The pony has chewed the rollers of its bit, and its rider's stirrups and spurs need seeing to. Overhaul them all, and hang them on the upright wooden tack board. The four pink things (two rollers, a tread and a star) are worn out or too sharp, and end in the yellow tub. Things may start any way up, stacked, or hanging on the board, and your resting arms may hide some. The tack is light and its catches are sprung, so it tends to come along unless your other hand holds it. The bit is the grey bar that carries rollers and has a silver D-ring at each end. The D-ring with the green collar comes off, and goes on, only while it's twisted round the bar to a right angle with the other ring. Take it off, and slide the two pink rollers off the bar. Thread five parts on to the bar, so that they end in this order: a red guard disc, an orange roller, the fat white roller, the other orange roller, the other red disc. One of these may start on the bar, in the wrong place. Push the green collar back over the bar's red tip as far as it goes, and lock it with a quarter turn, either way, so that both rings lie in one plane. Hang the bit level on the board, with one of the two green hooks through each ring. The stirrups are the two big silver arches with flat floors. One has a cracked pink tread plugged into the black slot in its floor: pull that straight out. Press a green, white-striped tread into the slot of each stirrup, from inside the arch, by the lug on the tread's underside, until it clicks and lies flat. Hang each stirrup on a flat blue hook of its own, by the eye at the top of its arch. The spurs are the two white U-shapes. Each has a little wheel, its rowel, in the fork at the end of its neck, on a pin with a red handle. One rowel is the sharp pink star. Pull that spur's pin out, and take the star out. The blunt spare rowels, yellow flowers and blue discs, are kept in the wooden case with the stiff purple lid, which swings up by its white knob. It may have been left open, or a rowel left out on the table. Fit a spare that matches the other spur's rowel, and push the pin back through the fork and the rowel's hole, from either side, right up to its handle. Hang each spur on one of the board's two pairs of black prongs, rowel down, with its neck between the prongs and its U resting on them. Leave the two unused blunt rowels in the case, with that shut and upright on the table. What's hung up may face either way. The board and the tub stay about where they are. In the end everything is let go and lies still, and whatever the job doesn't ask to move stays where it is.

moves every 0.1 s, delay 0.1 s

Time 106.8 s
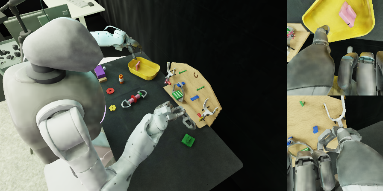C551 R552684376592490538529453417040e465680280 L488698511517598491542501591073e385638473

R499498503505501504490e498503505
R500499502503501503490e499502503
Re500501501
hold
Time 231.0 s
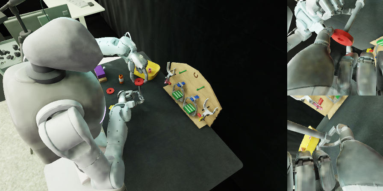C551 R494707417585507552551509415064e463686293 L494676422497588452599498490054e394646469

L500504500
L500503500
L500503500
L500504500
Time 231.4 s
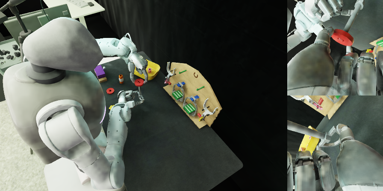C551 R494707417585507552551509415064e463686293 L494678422497588452599498490054e394646469

L500504499
L500504499
L500504500
L500503500
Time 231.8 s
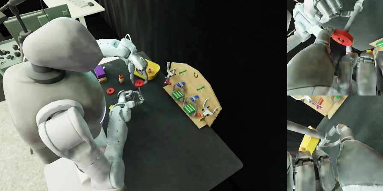C551 R494707417585507552551509415064e463686293 L494679421497588452599497490054e394647469

L500502500
hold
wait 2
L501506500
L501512500
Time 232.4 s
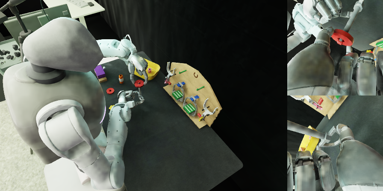C551 R494707417585507552551509415064e463686293 L494681421497588452599498490054e394647469

L501513500
L501513500
L501513500
L501513500
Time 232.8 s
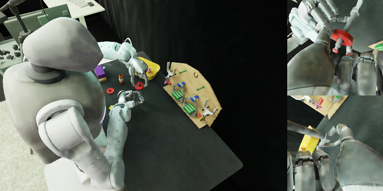C551 R494707417585507552551509415064e463686293 L494686421497588452599498490054e394648468

L501512500
L500512500
L500513500
L501513500
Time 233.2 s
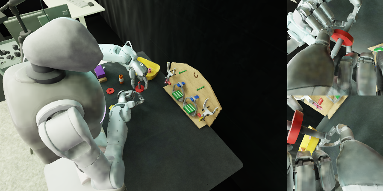C551 R494707417585507552551509415064e463686293 L494692421497588452599498490054e394650467

L501513500
L501513500
L501513500
L500513500
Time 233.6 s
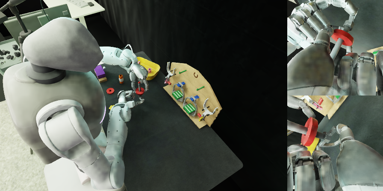C551 R494707417585507552551509415064e463686293 L494698421497588452599498490054e395652466

L500513500e502499500
L501513501e503498501
L501507501
L500501500500500500520
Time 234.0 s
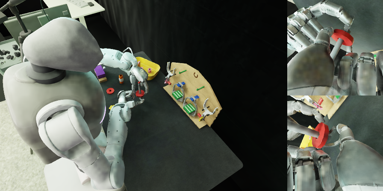C551 R494707417585507552551509415064e463686293 L494703421497588452599498490054e396652466

L500499500500500499520
L500500500500500499514
hold
hold
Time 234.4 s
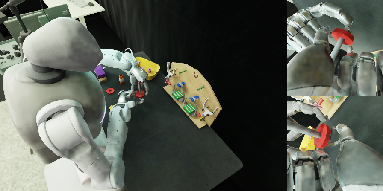C551 R494707417585507552551509415064e463686293 L494704421498588452599497490067e396652466

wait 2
L501490502
L501480504
L500472503
L500468501
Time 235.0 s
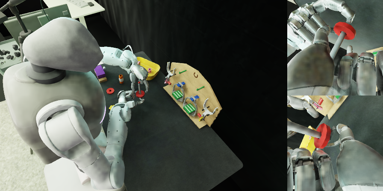C551 R494707417585507552551509415064e463686293 L495698422498588452599497490067e395650467

L500481501
L500496501
hold
hold
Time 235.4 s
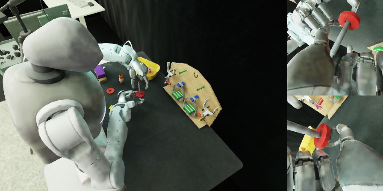C551 R494707417585507552551509415064e463686293 L495691422498588452599496490067e393648468

hold
L496504506498497501500e493500501
L485514523493490501500e475501503
L470525546490481501500e454498503
L455532566489474502500e440490503
L444532577492471502500e437479501
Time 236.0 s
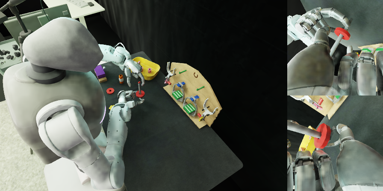C551 R494707417585507552551509415064e463686293 L485699437508582443599498511067e381647469

L438527581497470502500e442469499
L439518575501473502500e454463498
L449509560504480502500e469466498
L469502537503489501500e483478498
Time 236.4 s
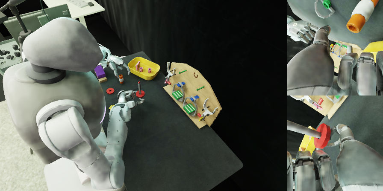C551 R494707417585507552551509415064e463686293 L460708469530580448586501551067e359635469

L488500513501496500500e494492499
L498500502
hold
hold
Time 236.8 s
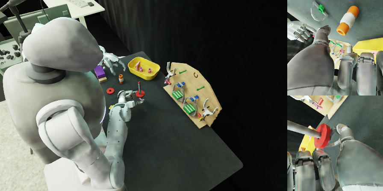C551 R494707417585507552551509415064e463686293 L455709476533581451583500556067e355631469

hold
hold
L502504496500500500483
L503508493500500500483
L502510493500500500494
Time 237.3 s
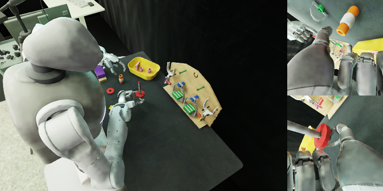C551 R494707417585507552551509415064e463686293 L456710475533581451582500557056e355631469

L502510493
L503509494
L504508494
L503507495
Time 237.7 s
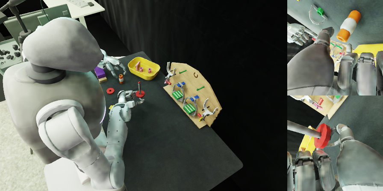C551 R494707417585507552551509415064e463686293 L457714472533581451582500557052e356634468

L502506497
L501503499500500500460
L500501500500500500460
L500500500501500500478
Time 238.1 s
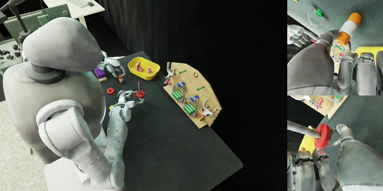C551 R494707417585507552551509415064e463686293 L457716471533581451582500557025e357636468

L500500500500500500479
L500500500500500500479
hold
L506483491500502500490
L512465483500504500490
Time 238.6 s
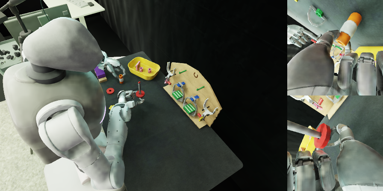C551 R494707417585507552551509415064e463686293 L458714470533581451583500556025e357636468

L517462479500505500490
L520465475501506500490
L520465473501506499490
L520465473500506499490
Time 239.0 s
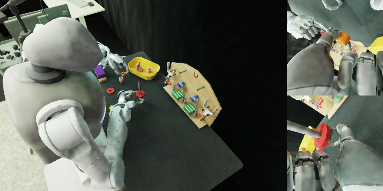C551 R494707417585507552551509415064e463686293 L466698459529581449587499549025e357631469

L521465472500507500490
L521465471500507500490
L521465472500506499490
L521465472500506499490
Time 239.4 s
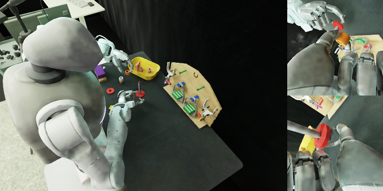C551 R494707417585507552551509415064e463686293 L475683447524581446592499540025e360633470

L515477480500505500490
L509489488500504500490
L507493490500503500490
L507494490500503500490
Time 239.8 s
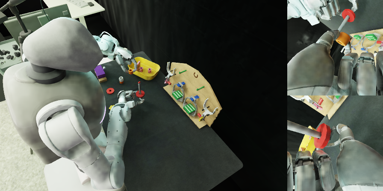C551 R494707417585507552551509415064e463686293 L481674439521581445594499534025e366637471

L507494490500503500490
L507493491500503499490
L504495494
L505498492501503500490
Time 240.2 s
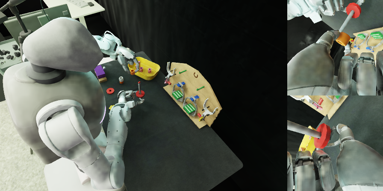C551 R494707417585507552551509415064e463686293 L483671435519580444595498530025e370640471

L507499489501505500490
L507499489500505500490
L507499489500505500490
L507499490500504500490
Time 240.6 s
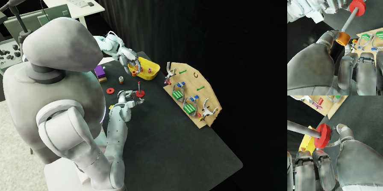C551 R494707417585507552551509415064e463686293 L486671431516581443597498524025e375642471

L506499491500503500490
L505499492500503500490
L504499493500503500490
L504500494500503500490
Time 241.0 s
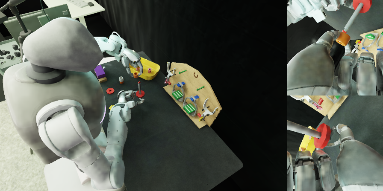C551 R494707417585507552551509415064e463686293 L489670427513581442598498519025e379644471

L504500494500503500490
L503499494500503500490
L503500495
L503500496501502499490
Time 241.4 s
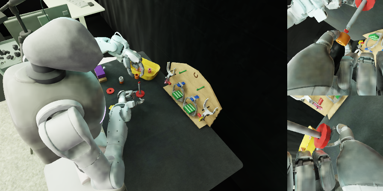C551 R494707417585507552551509415064e463686293 L490670424511580441599498515025e382646470

L502500496
L502500496500501500490
L502500497
L502500498500502500490
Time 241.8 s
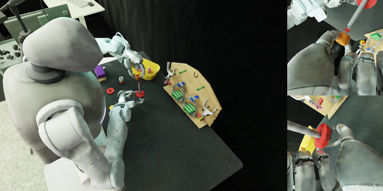C551 R494707417585507552551509415064e463686293 L491670423510581442599497513025e384646470

L502500497
L502500497
L502500497500501500490
L502500497500502500490
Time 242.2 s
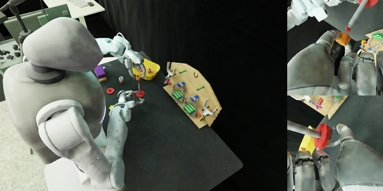C551 R494707417585507552551509415064e463686293 L492670422509580441599497511025e385647470

L501500497
L501500497501501500490
L502500497501502500490
L502500497
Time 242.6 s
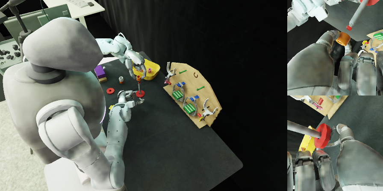C551 R494707417585507552551509415064e463686293 L493670421508581441600497509025e387647469

hold
hold
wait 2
L500502500
L500504500
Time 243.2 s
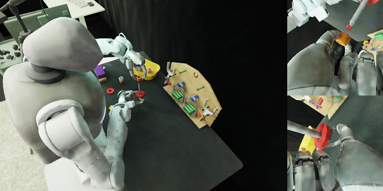C551 R494707417585507552551509415064e463686293 L494670420507581442600497508025e388647469

L500504500
L500503499
L499503499
L499503500
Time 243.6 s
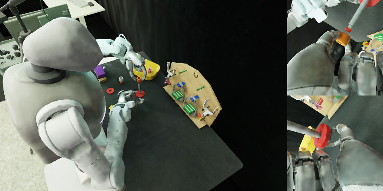C551 R494707417585507552551509415064e463686293 L493671420507581442600497508025e388648469

L500502500
L500503500
L500504500499500500490
L500503500
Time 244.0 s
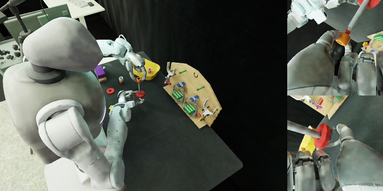C551 R494707417585507552551509415064e463686293 L493673420507581442600497508025e387648469

L500503499
L501503499
L501503500
L500503500
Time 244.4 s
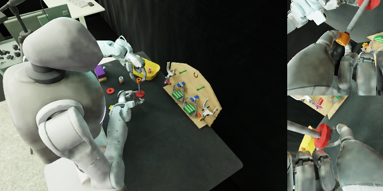C551 R494707417585507552551509415064e463686293 L493674419507580441600497508025e387649469

L500503500
L500503500
L500503500
L500504500
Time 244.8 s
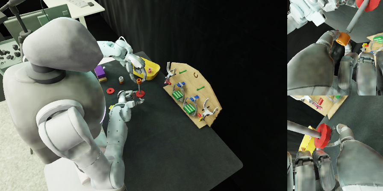C551 R494707417585507552551509415064e463686293 L493675420507580441600497508025e387649469

L500504500
L500503500
L500502499
L500503499
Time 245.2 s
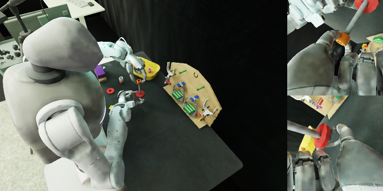C551 R494707417585507552551509415064e463686293 L493677420507580441600497508025e387649468

L500504500
L500504500
L500503500
L501503500
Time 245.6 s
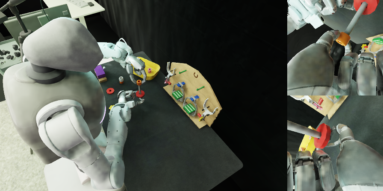C551 R494707417585507552551509415064e463686293 L493678420507580441600497508025e387650468

L501504500
L500503499
hold
hold
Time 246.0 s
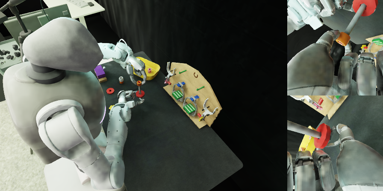C551 R494707417585507552551509415064e463686293 L493680419507580441600497508025e387650468

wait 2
L500505501
L501511501
L501514500
L500514500
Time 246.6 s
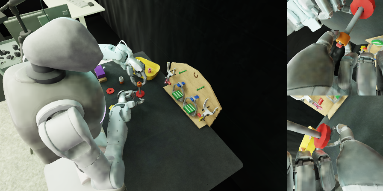C551 R494707417585507552551509415064e463686293 L494683420507580441600497508025e387651468

L500513500
L501513500
L501513500
L500513500
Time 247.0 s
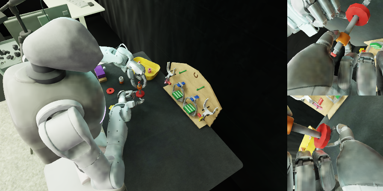C551 R494707417585507552551509415064e463686293 L494689420507580441600497508025e388653467

L500513500
L500512500
L500508500
L501507500
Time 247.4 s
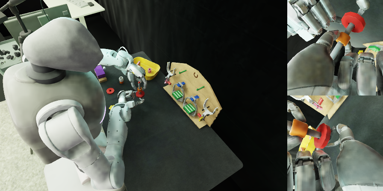C551 R494707417585507552551509415064e463686293 L494694420507580441600497508025e388654466

L501508500
L500508500
L500505500
L500505500
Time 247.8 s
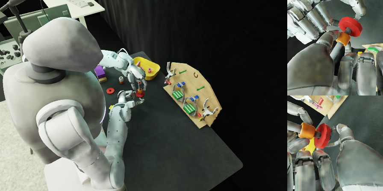C551 R494707417585507552551509415064e463686293 L494697420507580441600497508025e389655465

L500506501
L500506500
L500506500
L500504501
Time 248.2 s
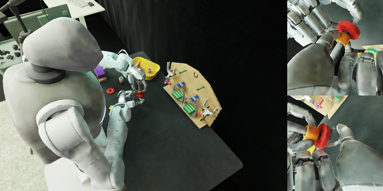C551 R494707417585507552551509415064e463686293 L494699420507580441600497508025e389656465

L500502501500501499521
L500501500500500500521
L500500500500500500515
hold
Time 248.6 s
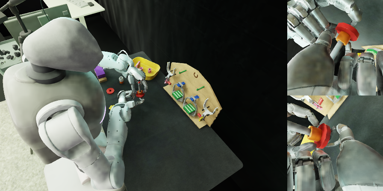C551 R494707417585507552551509415064e463686293 L494700420507580441600496507038e389656465

hold
hold
hold
L500491503500500500515
L500482505500500500515
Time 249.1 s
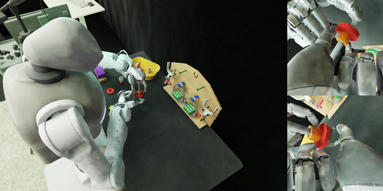C551 R494707417585507552551509415064e463686293 L494699420507580441600496507043e389656465

L500488504500499500508
L499498501
hold
hold
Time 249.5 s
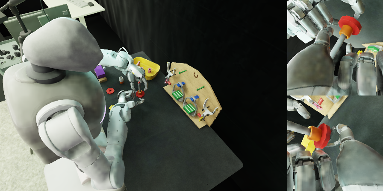C551 R494707417585507552551509415064e463686293 L494696421508580441600496507054e388654466

hold
L499501503e499501500
L497504510499497501500e493503499
L492509519498493501500e484505497
L486514528498490501500e475506496
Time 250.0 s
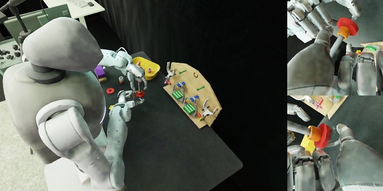C551 R494707417585507552551509415064e463686293 L493697424510579440599496511054e385655465

L480517537499487501500e469506494
L474520543500486502500e465504493
L469522547501486503500e464500493
L464522549502486503500e463497492
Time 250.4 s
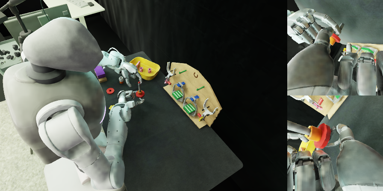C551 R494707417585507552551509415064e463686293 L484704441520579442595498531054e372657463

L460520549504486503500e463493493
L458517546506487504500e466489494
L460513542506490505500e471487495
L464510537506492504500e477487496
